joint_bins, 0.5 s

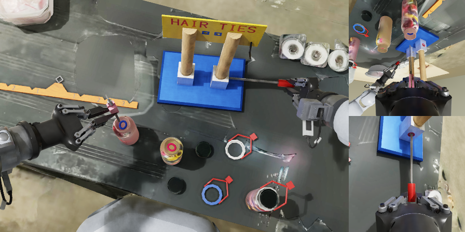R joints -16 50 -58 57 -4 7 -18, 560 -227 62, 46 38 -81, 83 14 54, 18. L joints 93 -87 -52 -120 -166 -13 -68, 326 152 287, 59 -61 -53, 71 70 -1, 11. Camera 165 -23 1134, 21 6 -98, 26 -97 0

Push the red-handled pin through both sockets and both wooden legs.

127 129 128 133 128 122 128 0 128 128 128 128 128 128 128 0
